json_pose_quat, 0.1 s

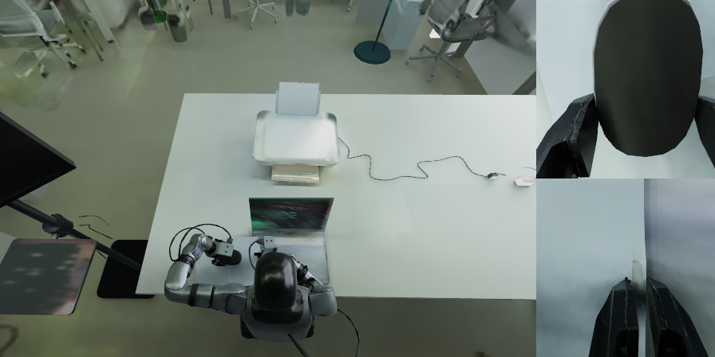R 213 74 29, 36 39 -85, 12 -92 -37, 10. L 187 215 89, -8 -45 -89, -99 16 1, 64. Camera -92 21 1204, 51 2 -86, 3 -100 -1
{"right": {"position": [0.213, 0.074, 0.029], "rotation": [0.196, -0.962, -0.024, -0.189], "gripper": 0.010}, "left": {"position": [0.187, 0.215, 0.089], "rotation": [0.180, 0.632, -0.739, 0.150], "gripper": 0.064}}

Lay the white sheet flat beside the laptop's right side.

{"right": {"position": [0.207, 0.072, 0.024], "rotation": [0.193, -0.965, -0.026, -0.177], "gripper": 0.000}, "left": {"gripper": 0.023}}
